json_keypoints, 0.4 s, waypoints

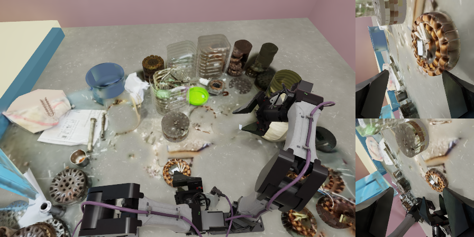R 314 -267 235, 51 53 -67, -46 -49 -74, 75. L 144 -27 78, 89 -5 -45, -45 -13 -88, 83. Camera -85 -5 837, 57 -3 -82, -6 -100 0
{"right": {"points": [252.8, -331.1, 315.6, 336.2, -243.7, 270.1, 292.6, -290.7, 199.6]}, "left": {"points": [36.6, -21.3, 132.3, 120.4, -33.9, 33.0, 166.8, -20.0, 123.8]}}

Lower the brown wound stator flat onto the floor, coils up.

{"right": {"points": [252.9, -331.2, 315.6, 336.2, -243.7, 270.2, 292.7, -290.7, 199.7]}, "left": {"points": [25.4, -7.7, 120.8, 100.5, -4.4, 13.8, 154.7, -1.6, 102.5]}}
